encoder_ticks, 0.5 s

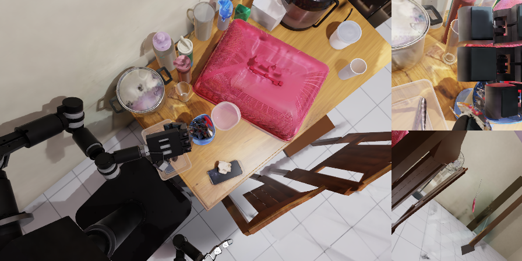R joints 96 -74 -122 -49 87 -127 -9, 342 -470 185, 93 -1 -35, 2 100 1, 114, tips -112 -40 144, -162 -174 130, -136 -195 131, -110 -215 123. L joints -131 -70 -27 106 -158 63 -28, 501 62 270, 14 41 -90, 98 5 18, 0, tips -110 76 122, -93 89 99, -55 88 99, -34 108 99. Camera 507 -60 1286, 8 8 -99, 69 -72 0
3140,1208,657,1488,3041,604,1948,114,-112,-40,144,-162,-174,130,-136,-195,131,-110,-215,123,562,1256,1745,3252,252,2763,1730,0,-110,76,122,-93,89,99,-55,88,99,-34,108,99

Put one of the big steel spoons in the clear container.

3140,1208,657,1488,3041,604,1948,114,-112,-40,144,-162,-174,131,-136,-195,131,-109,-214,123,568,1269,1773,3272,232,2792,1778,0,-110,76,122,-93,89,99,-55,88,99,-34,108,98
